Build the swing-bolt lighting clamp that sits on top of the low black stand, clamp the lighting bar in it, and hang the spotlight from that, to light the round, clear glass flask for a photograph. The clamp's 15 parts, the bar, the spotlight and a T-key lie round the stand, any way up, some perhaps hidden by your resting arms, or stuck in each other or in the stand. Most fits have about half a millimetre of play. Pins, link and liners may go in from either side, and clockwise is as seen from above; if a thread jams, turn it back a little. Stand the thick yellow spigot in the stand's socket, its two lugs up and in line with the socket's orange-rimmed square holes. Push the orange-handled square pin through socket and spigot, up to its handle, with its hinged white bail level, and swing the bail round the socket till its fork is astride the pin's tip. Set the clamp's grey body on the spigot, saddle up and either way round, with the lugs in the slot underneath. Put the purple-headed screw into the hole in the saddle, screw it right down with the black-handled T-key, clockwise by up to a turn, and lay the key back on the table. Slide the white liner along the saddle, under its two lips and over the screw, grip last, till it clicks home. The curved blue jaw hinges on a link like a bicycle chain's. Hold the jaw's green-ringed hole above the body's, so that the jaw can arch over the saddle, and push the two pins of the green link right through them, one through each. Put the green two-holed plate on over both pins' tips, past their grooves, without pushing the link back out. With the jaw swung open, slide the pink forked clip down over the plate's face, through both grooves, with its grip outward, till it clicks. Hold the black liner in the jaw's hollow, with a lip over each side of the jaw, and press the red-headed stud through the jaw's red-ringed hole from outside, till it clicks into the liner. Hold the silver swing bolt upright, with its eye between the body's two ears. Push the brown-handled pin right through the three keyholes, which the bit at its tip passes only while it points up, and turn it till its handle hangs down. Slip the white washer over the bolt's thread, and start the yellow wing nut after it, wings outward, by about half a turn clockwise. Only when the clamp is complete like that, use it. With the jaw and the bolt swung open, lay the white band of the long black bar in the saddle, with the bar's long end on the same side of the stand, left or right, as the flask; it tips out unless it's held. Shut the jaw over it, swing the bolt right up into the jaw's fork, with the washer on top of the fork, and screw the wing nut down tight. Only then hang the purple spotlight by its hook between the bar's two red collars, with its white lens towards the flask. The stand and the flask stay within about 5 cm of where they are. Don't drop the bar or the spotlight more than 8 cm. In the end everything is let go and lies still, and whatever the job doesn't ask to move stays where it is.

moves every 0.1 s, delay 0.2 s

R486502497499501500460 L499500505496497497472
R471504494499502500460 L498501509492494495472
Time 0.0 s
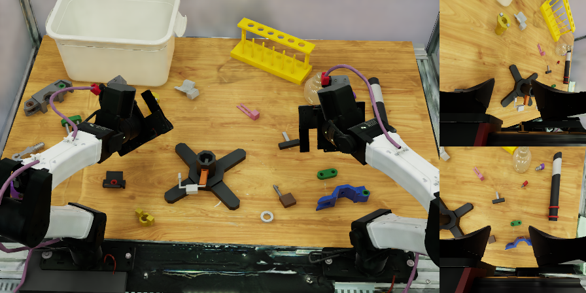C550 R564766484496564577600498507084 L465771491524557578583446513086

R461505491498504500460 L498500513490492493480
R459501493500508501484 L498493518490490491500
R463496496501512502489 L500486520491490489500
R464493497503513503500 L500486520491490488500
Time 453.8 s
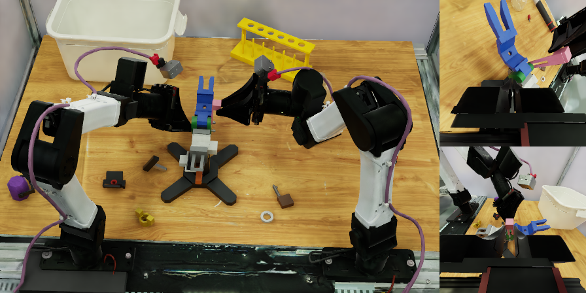C550 R502751494401490507508493599017 L487769495577549540562453437000

R503514499494503498490 L504491502503501498500
R502516499494503498490 L504491502503501498500
R501517499494502498490 L504491502503501498500
R501518499494502498490 L504491502503501498500
R502520500494503498490 L504492502503501498500
R501521500494503498490 L504491502503501498500
R501521500494503498490 L504491502503501498500
R501522500494502498490 L504491502503501498500
R501522500494502498490 L504491502503501498500
R501522500494502498490 L504491502503501498500
R501522500493503498490 L504491502503501498500
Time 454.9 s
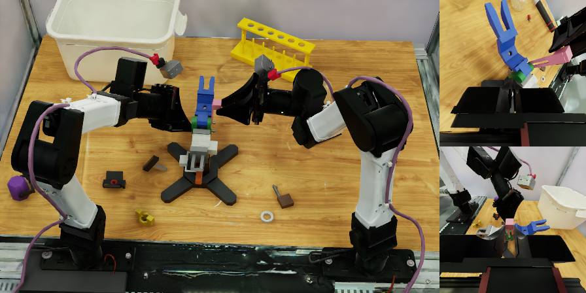C550 R502751494401489507508493599017 L487769495578549540562453437000

R501522500493503498490 L504491502503501498500
R501521501493503497490 L504491502503501498500
R501517502493502498490 L504491502503501498500
R501508502496501499490 L504492502503501498500
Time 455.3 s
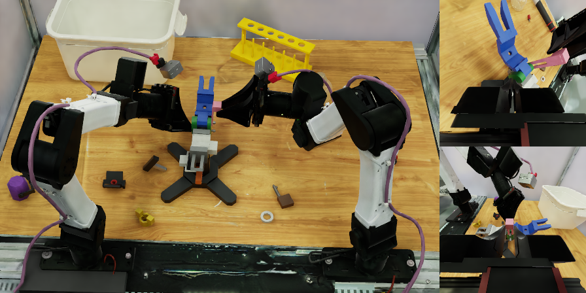C550 R502754494401490508509495599017 L487769495578549540562453437000

R501502500 L504492502503501498500
L504492502503501498500
L504492502503501498500
L504492502503501498500
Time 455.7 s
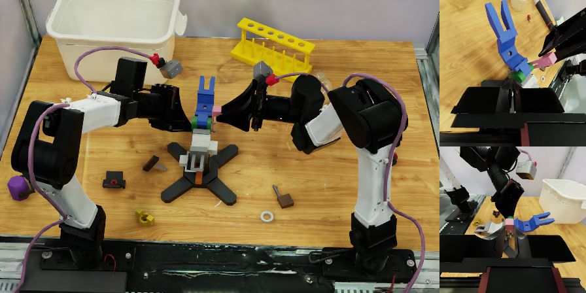C550 R502756495401492510510498599017 L487769495578549540562453437000

R500501499 L504492502503501498500
R500502499 L503492502503501498500
R500504499 L504492502503501498500
R500505499 L504492502503501498500
R500506499 L504492502503501498500
R500506499 L504492502503501498500
R500505498 L503492502503501499500
R499504498 L503492502503501499500
R500504498 L503492502503501499500
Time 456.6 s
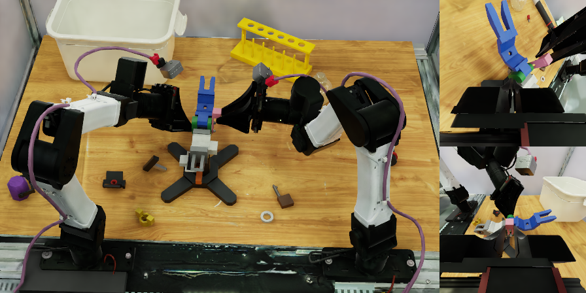C550 R502758495401492510510499599017 L487769495578548540562453437000

R501505499 L503492502503501499500
R501506499 L503492502503501499500
R501507499 L503492502503501499500
R501509499 L503492502503501499500
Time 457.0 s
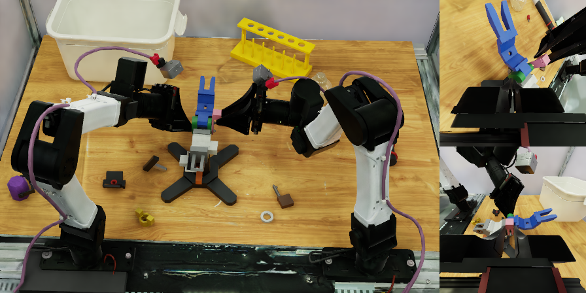C550 R502759495401491510510498599017 L487769495578548540562453437000

R501510499 L503492502503501499500
R501510498 L503492502503501499500
R502510498 L503492502503501499500
R502508498 L503492502503501499500
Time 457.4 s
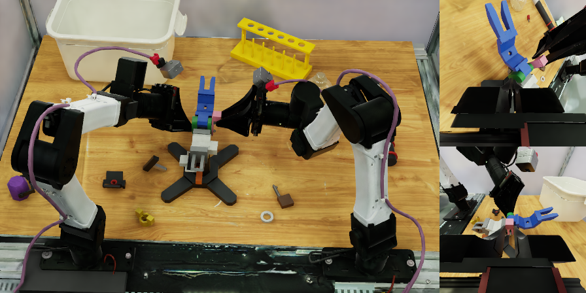C550 R502761495401491510510498599017 L487769495578548540562453437000

R501507498 L503492502502501499500
R501507498 L503492502503501499500
R501507498 L503492502503501499500
R501507498 L503492502503501499500
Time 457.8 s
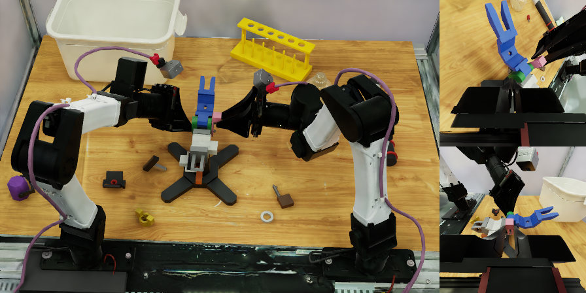C550 R502761495401490510510497599017 L487769495578548540562453437000

R501507498 L503492502503501499500
R501506498 L503492502503501499500
R501506498 L503492502503501499500
R501506499498499498490 L503492502503501499500
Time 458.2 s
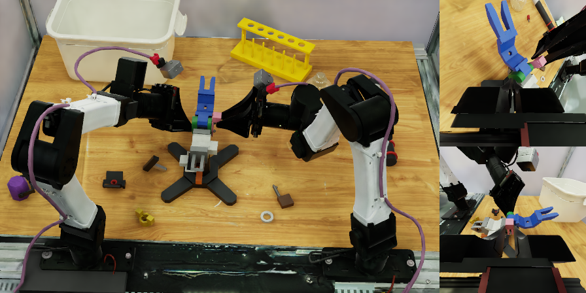C550 R502761495401490510510496599017 L487769495578548540562453437000

R501506499498500498490 L503492502503501499500
R501506499498500498490 L503492502503501499500
R501506499498500498490 L503492502503501499500
R501506499497500498490 L503492502503501499500
R501508499498500498490 L503492502503501499500
R502510499 L503492502503501499500
R502510499 L503492502503501499500
R502510499 L503492502503501499500
R500505499 L503492502503501499500
R499499499498500499490 L503492502503501499500
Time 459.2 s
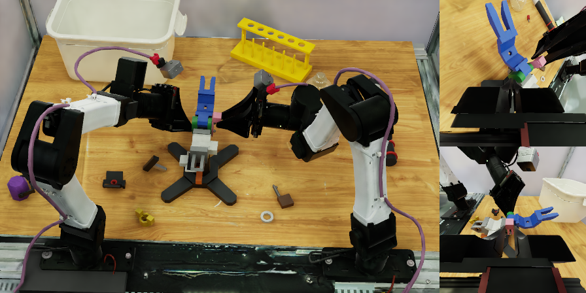C550 R502761494401490510510495599017 L487769495578548540562453437000

R499496499499500500490 L503492502503501499500
R499493499 L503492502503501499500
R499493499 L503492502503501499500
R499493499 L503492502503501499500
R499493499 L503492502503501499500
R499493499 L503492502
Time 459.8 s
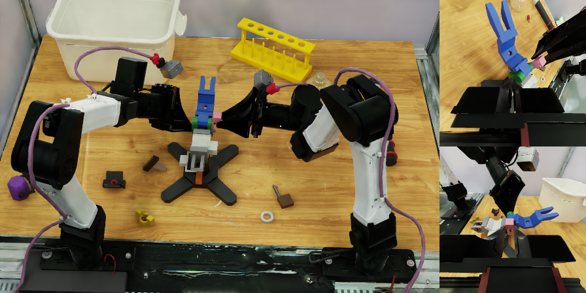C550 R502761494401490510511496599017 L487769495578548540562453437000

R499494500 L503492502
R499495500 L503492503
R499495500 L502493503
R499495499 L502493503
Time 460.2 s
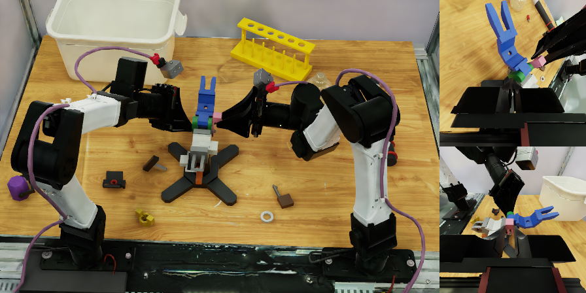C550 R503761495401491511511498599017 L487769495578548540562453436000

R499495499 L502493503
R499495500 L502493503
R499495500 L502493503
R499495500 L502493503
